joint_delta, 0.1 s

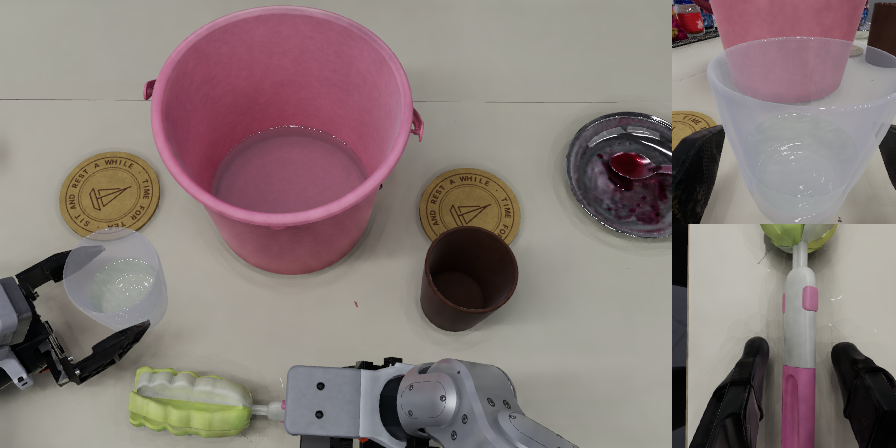R joints -34 -52 44 -34 13 50 44, 214 -46 24, 10 57 -81, 99 0 12, 35. L joints -12 34 -1 25 -30 -16 -62, 310 148 49, 60 -80 -8, -80 -60 1, 83. Camera 82 -59 693, 42 2 -91, 4 -100 0

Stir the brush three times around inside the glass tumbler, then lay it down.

R499503503500499499500501 L498496495493504503508500
